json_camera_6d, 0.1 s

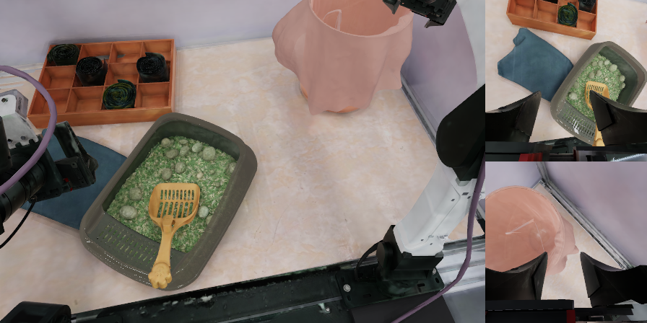R 330 -289 676, 37 -17 91, 84 49 -24, 61. L -301 10 594, -3 -40 92, 97 -24 -7, 89. Camera 716, 0 -53 -85
{"right": {"position": [0.330, -0.289, 0.676], "rotation": [0.405, -0.855, -0.324, 0.837, 0.489, -0.245], "gripper": 0.061}, "left": {"position": [-0.301, 0.010, 0.594], "rotation": [-0.249, -0.884, -0.396, 0.968, -0.241, -0.071], "gripper": 0.089}}

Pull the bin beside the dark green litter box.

{"right": {"position": [0.332, -0.301, 0.691], "rotation": [0.405, -0.842, -0.356, 0.842, 0.495, -0.212], "gripper": 0.061}, "left": {"position": [-0.301, 0.010, 0.594], "rotation": [-0.249, -0.884, -0.396, 0.968, -0.241, -0.071], "gripper": 0.089}}
